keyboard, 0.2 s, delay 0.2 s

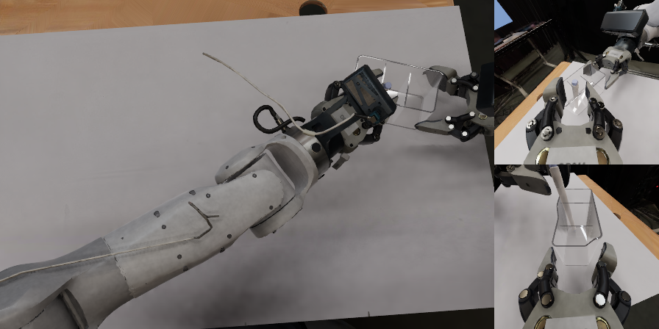R 273 869 327, -94 25 22, 23 0 97, 66. L 193 791 317, 74 18 65, 61 23 -76, 37. Camera 921, 0 97 25, 100 0 0

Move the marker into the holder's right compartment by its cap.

R> x21 L> d1 r1 x37
